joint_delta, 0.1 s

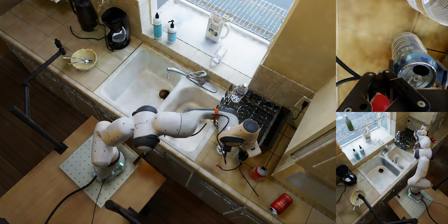R joints -49 34 -4 -72 -1 115 21, 463 -616 108, 5 -17 -98, 95 30 0, 64. Camera -113 -530 1410, 35 28 -89, 64 -77 1

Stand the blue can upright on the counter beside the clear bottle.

R497502502497506503492466
